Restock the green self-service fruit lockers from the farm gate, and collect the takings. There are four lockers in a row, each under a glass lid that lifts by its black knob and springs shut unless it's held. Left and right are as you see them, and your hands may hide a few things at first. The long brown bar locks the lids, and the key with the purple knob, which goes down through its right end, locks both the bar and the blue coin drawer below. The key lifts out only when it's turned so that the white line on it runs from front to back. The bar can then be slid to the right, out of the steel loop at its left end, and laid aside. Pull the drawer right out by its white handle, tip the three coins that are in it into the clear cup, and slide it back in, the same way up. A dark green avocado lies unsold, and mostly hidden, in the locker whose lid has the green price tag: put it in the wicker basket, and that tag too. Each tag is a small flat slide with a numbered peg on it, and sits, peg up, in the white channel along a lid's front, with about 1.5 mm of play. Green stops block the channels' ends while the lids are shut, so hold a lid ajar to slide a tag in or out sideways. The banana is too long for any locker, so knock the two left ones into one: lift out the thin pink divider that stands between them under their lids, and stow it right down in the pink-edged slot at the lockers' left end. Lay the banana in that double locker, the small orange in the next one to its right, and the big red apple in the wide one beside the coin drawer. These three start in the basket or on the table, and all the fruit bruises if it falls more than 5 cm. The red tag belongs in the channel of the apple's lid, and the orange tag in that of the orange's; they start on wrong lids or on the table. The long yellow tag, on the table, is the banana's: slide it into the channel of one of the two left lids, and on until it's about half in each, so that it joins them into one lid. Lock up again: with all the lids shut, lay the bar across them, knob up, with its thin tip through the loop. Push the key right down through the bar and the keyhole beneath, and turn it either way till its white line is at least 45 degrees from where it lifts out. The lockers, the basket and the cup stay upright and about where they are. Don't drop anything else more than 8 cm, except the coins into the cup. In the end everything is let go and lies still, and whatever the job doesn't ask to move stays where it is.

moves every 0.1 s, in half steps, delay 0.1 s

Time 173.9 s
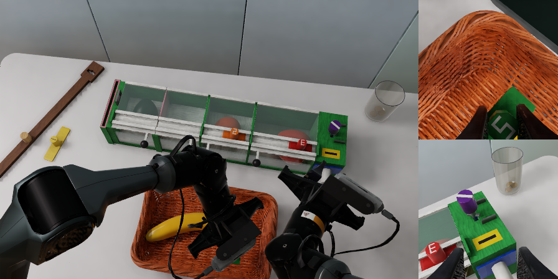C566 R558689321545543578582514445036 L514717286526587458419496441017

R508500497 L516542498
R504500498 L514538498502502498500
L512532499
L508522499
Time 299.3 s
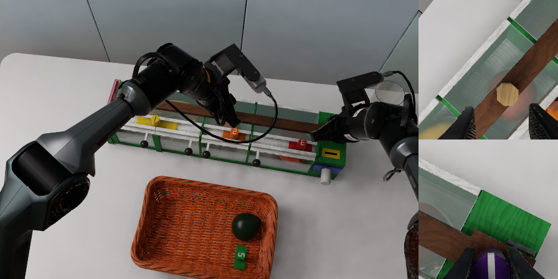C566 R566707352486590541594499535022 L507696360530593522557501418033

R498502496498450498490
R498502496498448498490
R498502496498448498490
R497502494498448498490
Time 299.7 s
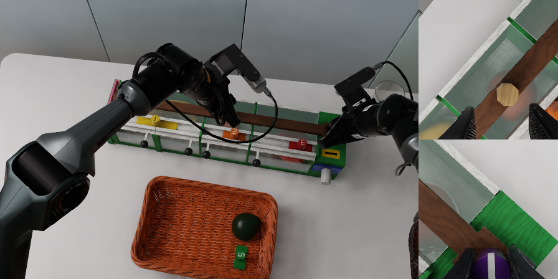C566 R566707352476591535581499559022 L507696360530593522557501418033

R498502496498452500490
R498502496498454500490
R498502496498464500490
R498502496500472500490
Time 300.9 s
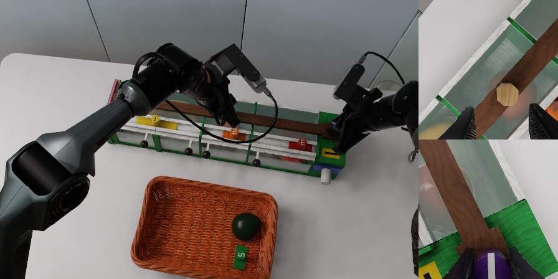C566 R565707352466591525558499581022 L507696360530593522557501418033

hold
hold
hold
R500502500500500500518
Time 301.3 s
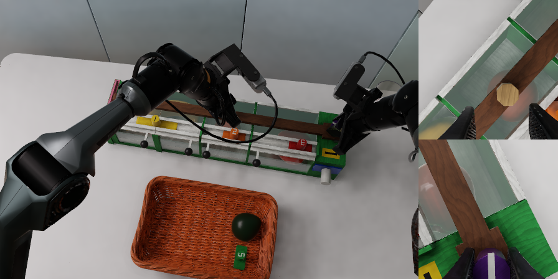C566 R565707352466591525558499581022 L507696360530593522557501418033

R500500500500500500518
R500500500500502500512
R498494500
R498492500
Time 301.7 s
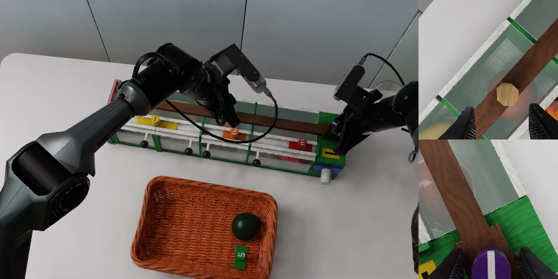C566 R566708352466591524558500581038 L507696360530593522557501418033

R496494500
R498494500
R502482498
R505470495
R509450493
R513434490502498498500
R515436494
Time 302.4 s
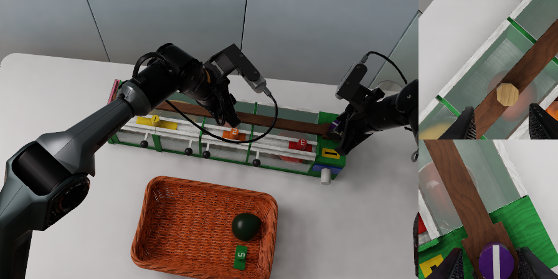C566 R566703350466591524558500581038 L507696360530593522557501418033

R516444496
R510466499
R506480501
R504490502
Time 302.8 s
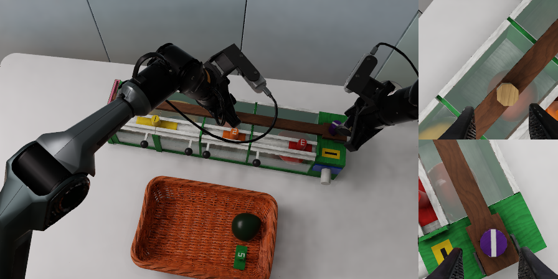C566 R568697349466591524557500582038 L507696360530593522557501418033

R504492504
R504492504
R504492504
R502492504
R502494504
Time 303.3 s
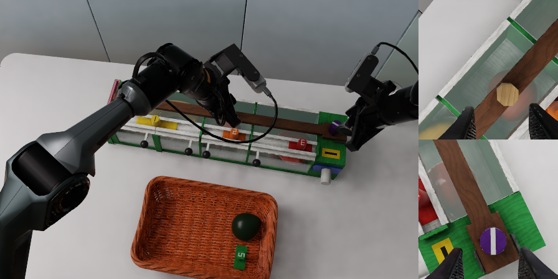C566 R568696350466591525558499582038 L507696360530593522557501418033

R500496502
hold
hold
hold
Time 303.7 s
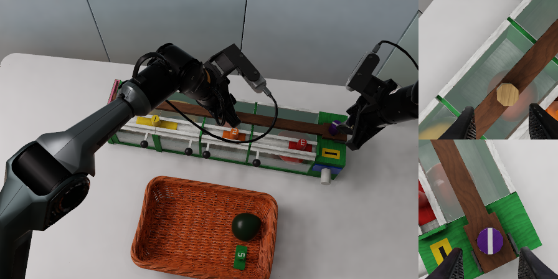C566 R568696350466591525558499582038 L507696360530593522557501418033

hold
hold
hold
hold
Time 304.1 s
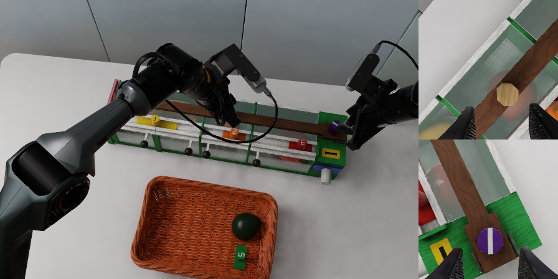C566 R568696350466591525558499582038 L507696360530593522557501418033

hold
hold
hold
hold
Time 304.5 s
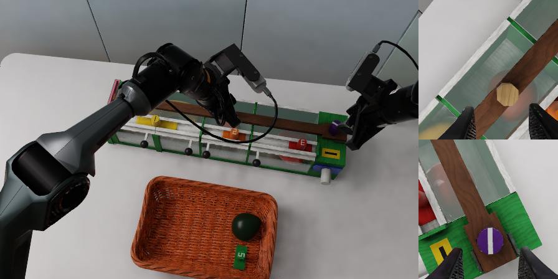C566 R568696350466591525558499582038 L507696360530593522557501418033

hold
hold
hold
hold
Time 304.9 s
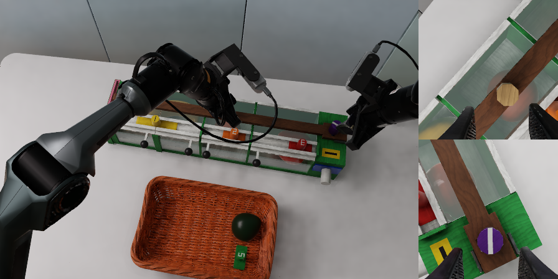C566 R568696350466591525558499582038 L507696360530593522557501418033

done
